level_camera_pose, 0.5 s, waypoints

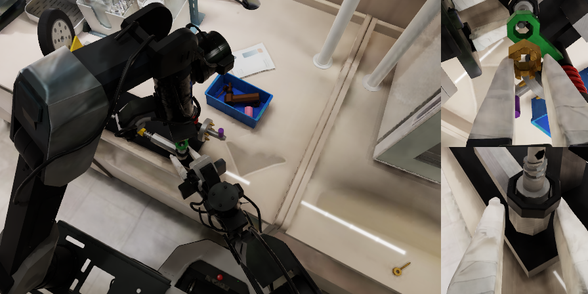R -92 658 260, -59 17 79, 81 7 58, 32. L -78 538 262, -2 100 -1, -34 0 94, 22. Camera 695, 0 92 39, 100 0 0
R477664315441517579581507558032 L481635315498600499466500594022

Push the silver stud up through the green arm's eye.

R478660315441517579580504559000 L481635315498600499466500594000
